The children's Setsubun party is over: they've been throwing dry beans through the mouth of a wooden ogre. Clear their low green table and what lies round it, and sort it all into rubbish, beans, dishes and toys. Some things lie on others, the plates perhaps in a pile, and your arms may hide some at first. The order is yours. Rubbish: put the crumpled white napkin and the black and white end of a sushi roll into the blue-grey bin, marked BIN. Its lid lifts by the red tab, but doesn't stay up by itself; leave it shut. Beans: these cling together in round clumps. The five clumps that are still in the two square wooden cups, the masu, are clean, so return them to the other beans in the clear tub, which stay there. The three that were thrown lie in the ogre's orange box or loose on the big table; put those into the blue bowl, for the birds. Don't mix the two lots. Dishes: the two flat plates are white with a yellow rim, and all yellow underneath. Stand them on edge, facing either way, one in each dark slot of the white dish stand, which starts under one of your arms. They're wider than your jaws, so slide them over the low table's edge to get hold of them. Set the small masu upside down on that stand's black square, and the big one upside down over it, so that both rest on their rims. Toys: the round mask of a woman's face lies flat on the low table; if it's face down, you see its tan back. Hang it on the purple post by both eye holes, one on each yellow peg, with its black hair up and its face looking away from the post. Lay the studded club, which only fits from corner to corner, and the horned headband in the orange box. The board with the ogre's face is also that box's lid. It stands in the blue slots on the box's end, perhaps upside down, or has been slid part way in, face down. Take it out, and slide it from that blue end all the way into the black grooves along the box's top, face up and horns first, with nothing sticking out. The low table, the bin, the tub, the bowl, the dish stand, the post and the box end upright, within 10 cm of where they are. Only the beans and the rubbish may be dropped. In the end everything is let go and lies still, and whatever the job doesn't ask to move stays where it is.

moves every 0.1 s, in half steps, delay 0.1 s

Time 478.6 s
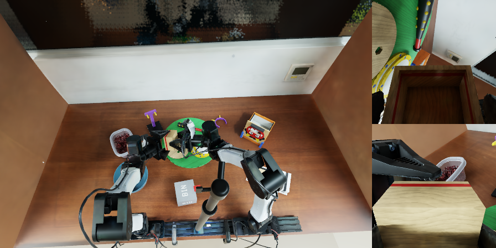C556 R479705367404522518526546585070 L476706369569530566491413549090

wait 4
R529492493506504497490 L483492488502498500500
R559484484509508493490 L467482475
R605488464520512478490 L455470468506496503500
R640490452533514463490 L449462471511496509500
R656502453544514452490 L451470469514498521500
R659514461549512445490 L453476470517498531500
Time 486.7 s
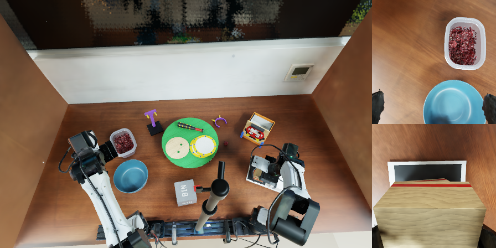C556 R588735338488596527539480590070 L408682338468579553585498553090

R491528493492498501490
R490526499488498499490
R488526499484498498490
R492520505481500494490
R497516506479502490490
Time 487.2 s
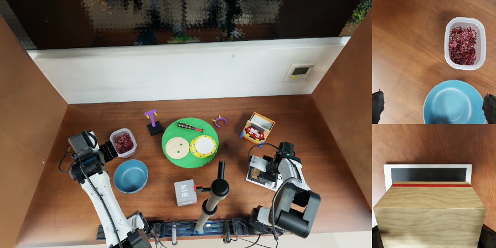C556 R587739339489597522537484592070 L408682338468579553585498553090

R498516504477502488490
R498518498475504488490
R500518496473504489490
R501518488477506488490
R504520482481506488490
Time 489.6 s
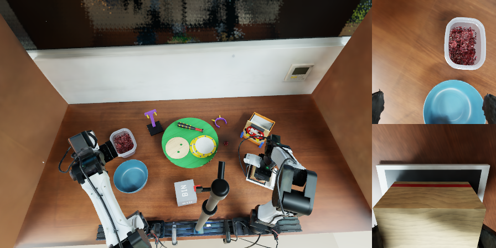C556 R587744340500600501538499592070 L408682338468579553585498553090

R500502498498500500520
R500502498498500500517
hold
hold
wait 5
R501470514506500497500
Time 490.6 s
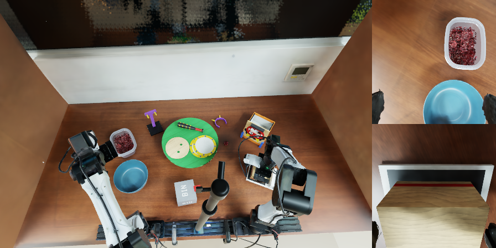C556 R586744340499600500538500592089 L408682338468579553585498553090

R500440526512502497500
R487422553516510496500
R471414577518520496500
R442434592516540500500
R425456602512558503500
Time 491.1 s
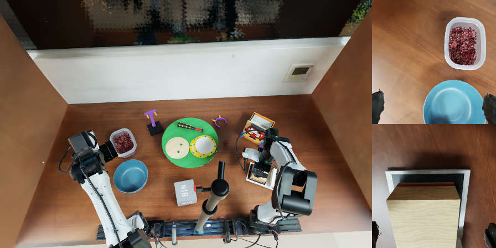C556 R583735345500600502541498591089 L408682338468579553585498553090

R412492605509572509500
R408514607509582511500
R408524609513584515500
R409522615518584518500
R420510604520578520500
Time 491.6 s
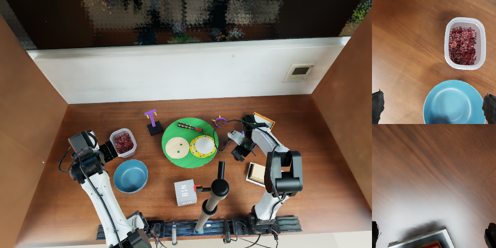C556 R564737365499600507573496569089 L408682338468579553585498553090

R426500591520570522500
R443486572520558522500
R454478561520548522500
R472478541514532517500
R481482530509520511500
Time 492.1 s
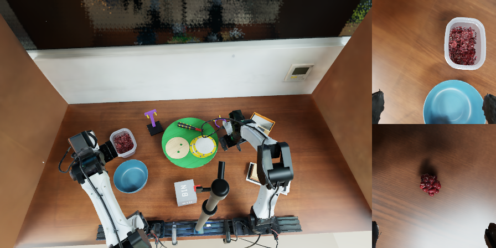C556 R553739379495598520593497537089 L408682338468579553585498553090

R486486523507510507500
R486486521507504507500
R488486521507502505500
R488486521509500505500
R490488517506500503500
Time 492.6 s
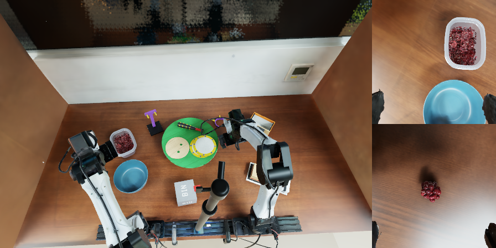C556 R552738381494597522595499531089 L408682338468579553585498553090

R493494507
R496496504
hold
hold
hold
R500500500500500500460
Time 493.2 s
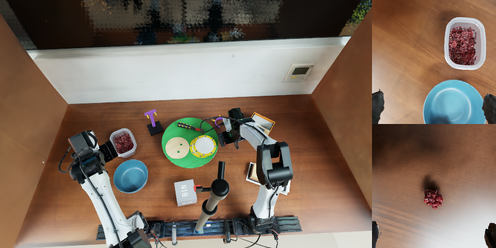C556 R551737382493597524595500531089 L408682338468579553585498553090

R500500500500500500460
R502500500500500500478
hold
hold
hold
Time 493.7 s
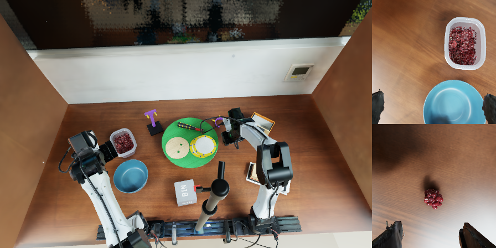C556 R551737382492597524595500531047 L408682338468579553585498553090

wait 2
R502530496496500500500
R503560492490500499500
R501570492490498499500
R501566490492498499500
R501552490
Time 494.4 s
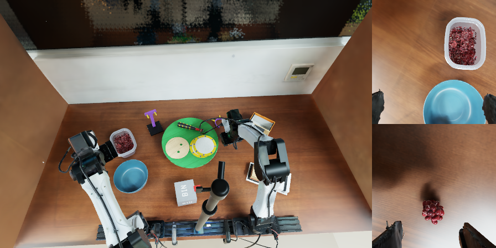C556 R550743384492597523595500531047 L408682338468579553585498553090

R503546488494498499500
R501540492496498498500
R500532498500498500500
R501524492
R504520484
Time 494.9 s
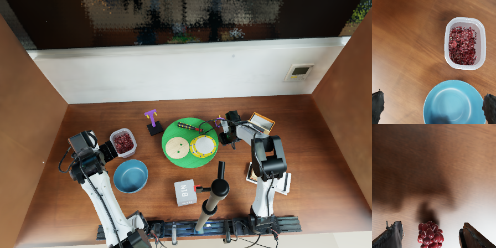C556 R550748388491596527595500531047 L408682338468579553585498553090

R506520477492500497500
R504520478492500497500
R506520477492500497500
R506518479494500499500
R504516480494500499500
R503510488
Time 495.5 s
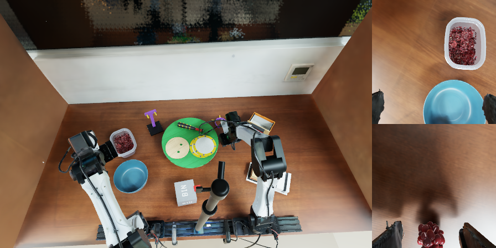C556 R550749387491596525595500531047 L408682338468579553585498553090

R502504496
hold
hold
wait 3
R502500500500500498495
R502500500500500498495
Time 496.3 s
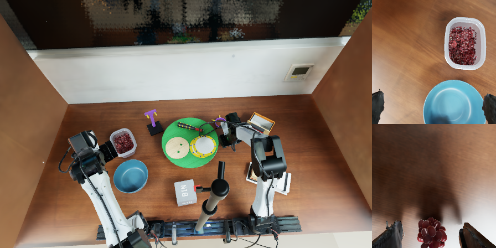C556 R550750386492597524595501531045 L408682338468579553585498553090

R500500500500500500494
R500500500500498500494
R500500500500498500494
R500500500500500500494
R500500500500500500494
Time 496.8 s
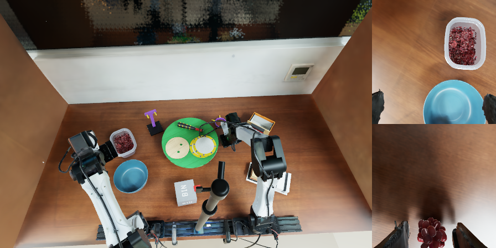C556 R550750386492597524595501531034 L408682338468579553585498553090

R500500500500500500494
R500500500500500500494
R500500500500500500494
R500500500500500500494
R500500500500500500494
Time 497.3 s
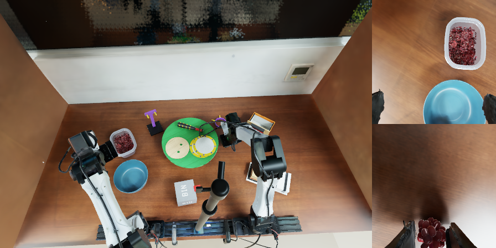C556 R550750386492597524595501531023 L408682338468579553585498553090

R500500500500500500494
R500500500500500500494
R500500500500500500495
R500500500500498500495
R500500500500500500507
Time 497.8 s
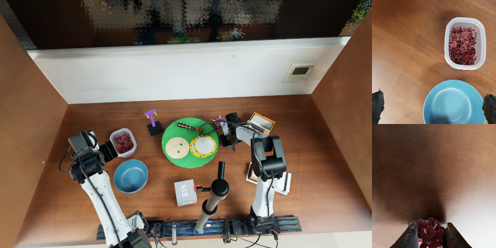C556 R550750386492597524595501531019 L408682338468579553585498553090

hold
hold
hold
R499456510504500502500 L495486468509490507500
R498414518508502503500 L488474435517480514500
R498380522509504507500 L488460397530468523500
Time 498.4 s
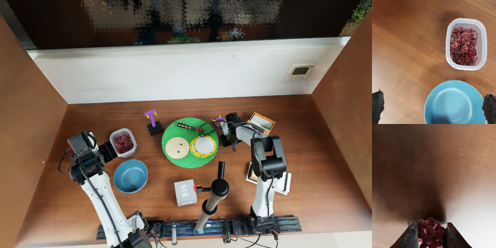C556 R550750384492597521595501531019 L407681336466577554583498555090

R495350537513508511500 L489456383535462531500
R474350539513504515500 L496466392531464531500
R457366534512502517500 L499478410525468528500
R432388527511496515500 L500488438518476520500
R414398524513490513500 L498494458513482515500
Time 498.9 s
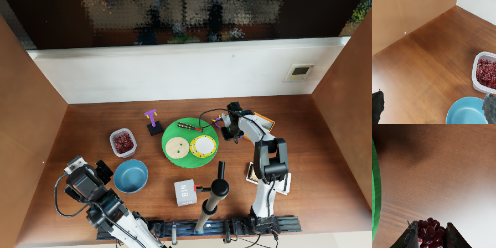C556 R548732384490598516595505530019 L406669313436551557566499575090

R393412518515484511500 L498500480507492509500
R391428514515482509500 L500510496
R380446507513478505500 L500514504
R368456505514472503500 L501514506
R351464498516468502500 L501512506
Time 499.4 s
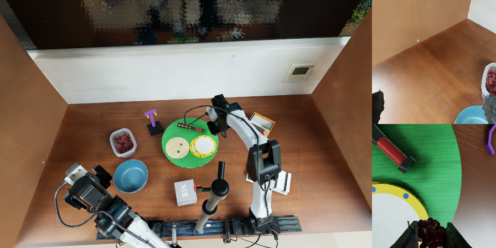C556 R527719385484597519589506546019 L406667308429544554560500580090

R341468493518466502500 L501512506
R340476485520466502500 L502510504
R341482479522466502500 L502506504
R345486471522468502500
R344488469522470504500
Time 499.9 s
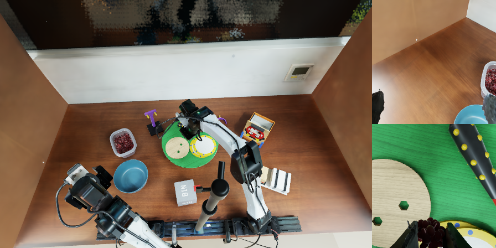C556 R493718379477595522573502568019 L406669309429545555561500579090

R348492460523470506500
R351496452521472508500
R356502441517472508500
R357502435515474511500
R362508425513476513500
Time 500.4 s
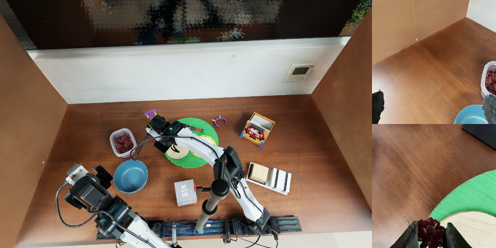C556 R461722366469592524555497584019 L406669309429545555561500579090

R366512418511478513500
R373518412507480513500
R377522407504482516500
R401534413499488512500
R422544419495492509500
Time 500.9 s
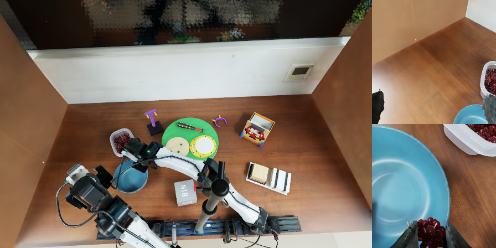C556 R436731345460589520537496593019 L406669309430545555562500579090

R451552446493498507500
R467558473493502507500
R477538492497504510500
R480528500497504510500
R488514501497504508500
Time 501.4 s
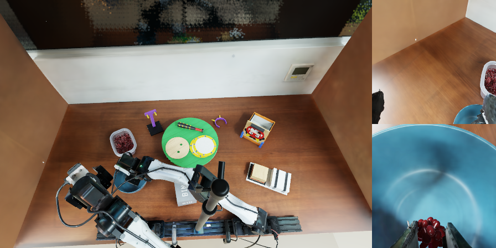C556 R427742336456588517533498594019 L406669309430545555562500579090

R492504501497504506500
R496502498
R494496499
R494494501
R494494501
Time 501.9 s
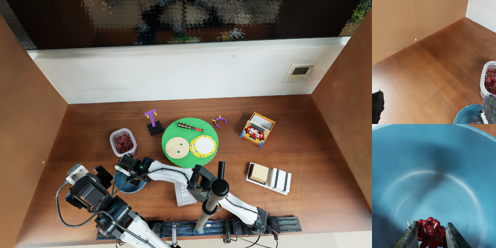C556 R426744336455587518533498594019 L406669309430545555562500579090

R496496500
R498496498
hold
hold
R498494502
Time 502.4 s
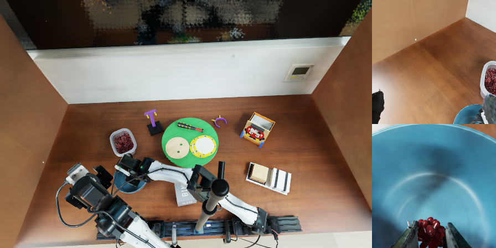C556 R426744336454587517535500594019 L406669309430545555562500579090

R498494502
R498494500
R498494500502500500527
R498494502502500500527
R498494502502500500514
R498494502
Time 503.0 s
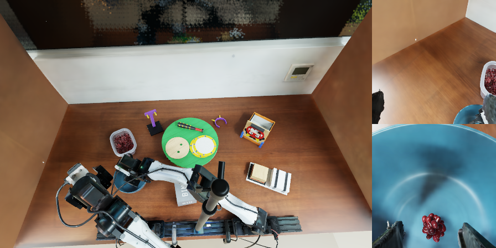C556 R426744336454587517535500594045 L406669309430545555562499579090

R498494502
R498494504
R496494504
R496494502
R498496502
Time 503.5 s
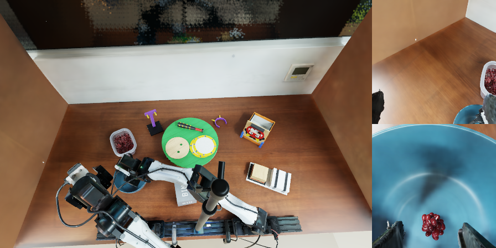C556 R426743336454587517535500594045 L406669309430545555562499579090

hold
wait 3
R494464503502500504500
R486424505503500510500
R489404515505502512500
R498398522505502510500
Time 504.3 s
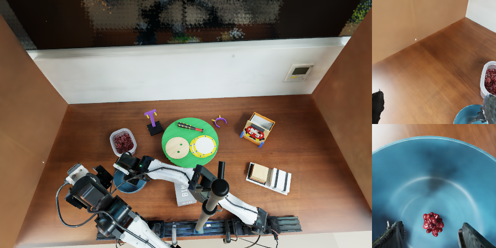C556 R425738336453587517535500594045 L406669309430545555562499579090

R529400553507508505500
R549392588511512507500
R576392621513516505500
R587378636517518506500
R593372634519516508500
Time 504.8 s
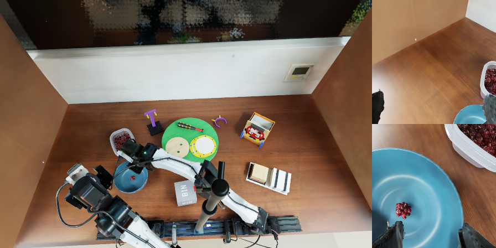C556 R434728349457588521542499591045 L406669309430545555562499579090

R596378625519514508500
R604392619518512504500
R612404616516512502500
R617414611514512501500
R623416607514514501500
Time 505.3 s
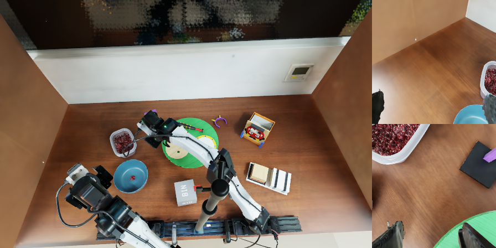C556 R456714376462587532554493584045 L406669309430545555562499579090

R626424600512512501500
R628428596510512501500
R631440590508512499500
R633452586508512499500
R636474577502510500500
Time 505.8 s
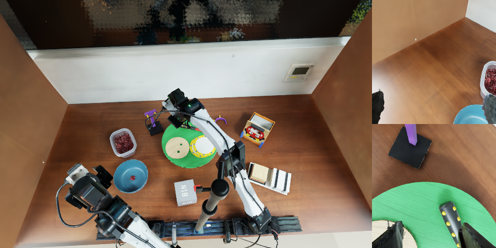C556 R484707398471587540566488574045 L406669309430545555562499579090

R639482569500510498500
R641482565500510500500
R640492559500508500500
R641510551496508500500
R645518542494508499500
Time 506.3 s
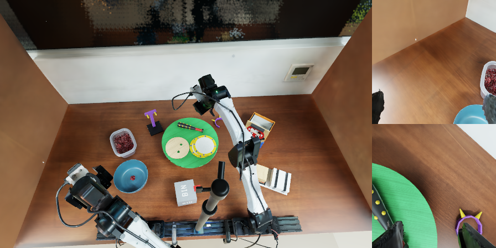C556 R516703414479587544576486564045 L406669309430545555562499579090

R648528532490508499500
R647538528488508501500
R647546520488506501500
R646552512488506503500
R645554500486504503500
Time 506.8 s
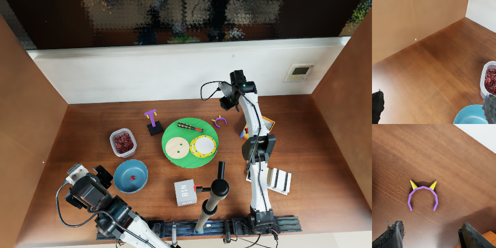C556 R551707421486590541583488554045 L406669309430545555562499579090

R644562492484504504500
R639568481484502506500
R634574471484502506500
R618578457482498506500
R603572446484494506500
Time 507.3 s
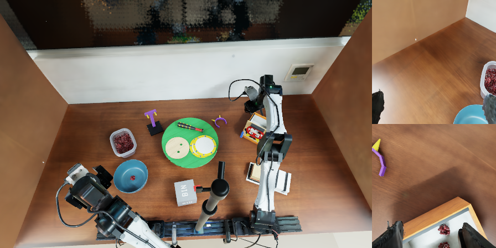C556 R584719419489594534588493546045 L406669309430545555562499579090

R567570441484488506500
R538564438486482503500
R510538457494480501500
R497518472500478498500
R493492487506482499500
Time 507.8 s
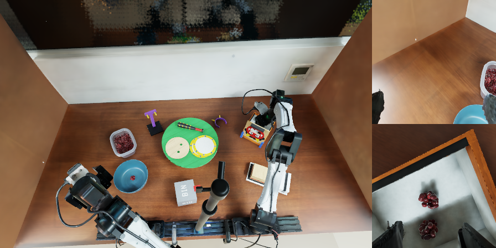C556 R598738408487597519587502549045 L406669309430545555562499579090

R491478493506488499500
R494470497508492501500
R494470499508494501500
R494470497506496501500
R494472497506496501500
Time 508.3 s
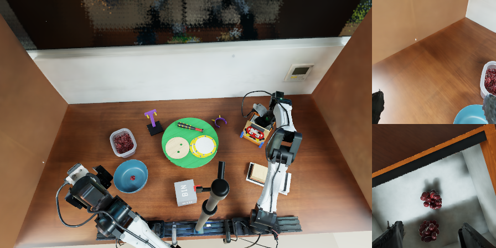C556 R598739407487597519584501554045 L406669309430545555562499579090

R494478499506496501500
R494488499
R496498498
R498504498
R498504500
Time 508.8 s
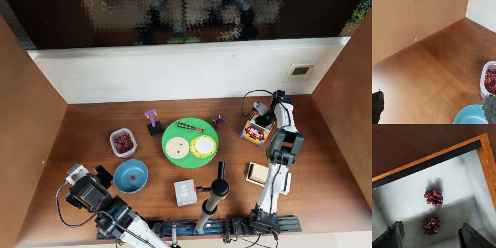C556 R597736407486597521583499555045 L406669309430545555562499579090

R500504500
R500504498
hold
hold
hold
hold
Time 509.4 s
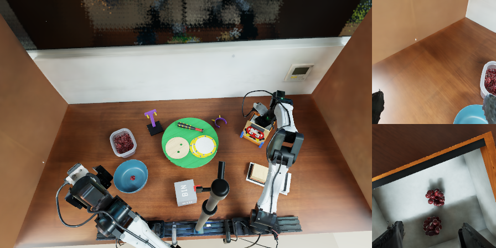C556 R597736406486597521583500555045 L406669309430545555562499579090

R498530500496500500500
R492560499490500503500
R492570501490502503500
R492580503490502503500
R492584499488502503500
R490582497488502503500
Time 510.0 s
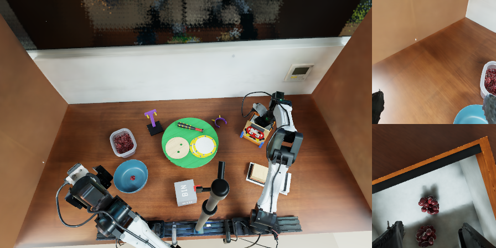C556 R597740409487596523583498555045 L406669309430545555562499579090

R490566503492504501500
R491552509496504500500
R490544505494502501500
R490544497490502503500
R491544493490502503500
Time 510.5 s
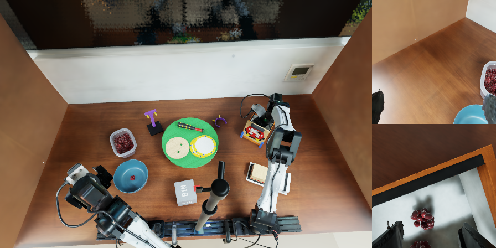C556 R597744411487596526583496555045 L406669309430545555562499579090

R491542495490504503500
R491540493490504503500
R491540495490502503500
R493534495492502501500
R496520498
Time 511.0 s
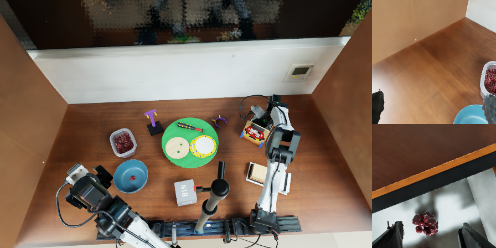C556 R597748410486596523584499555045 L406669309430545555562499579090

hold
R502498502
R504498502
R504498502
R504498502
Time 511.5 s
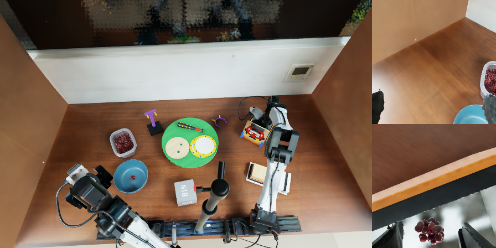C556 R596749410486597521584500554045 L406669309430544555562499579090

R502498502
hold
hold
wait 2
R500496502500500500495
R500496502500500500495
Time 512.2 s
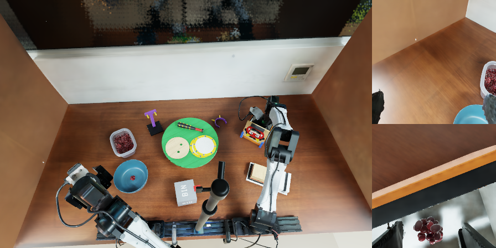C556 R596750410487597521584500554044 L406669309430544555562499579090

R500496502502500500494
R500498500500500500494
R500500498500500500494
R500500498500500500494
R500500498500500500494
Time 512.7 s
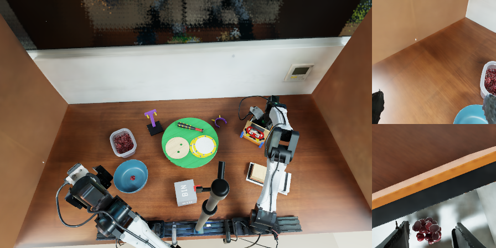C556 R596749410487597522584499554033 L406669309430544555562499579090

R500500498500500500494
R500500498500500500494
R500500498500500500494
R500500498500500500494
R500500498500500500494
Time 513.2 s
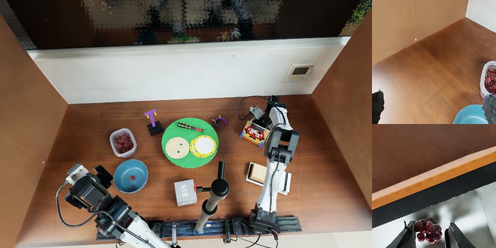C556 R596749410487597522584499554022 L406669309430544555562499579090

R500500498498500500494
R500500496498500500494
R500500498500500500495
R500500498500500500495
R500500498498500500507
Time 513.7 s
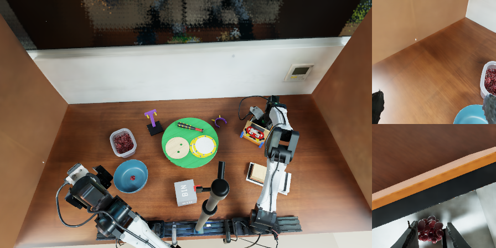C556 R596749410487597522584499554018 L406669309430544555562499579090

hold
hold
hold
R506456501506500499500
R514412503510500497500
R513368505514500497500
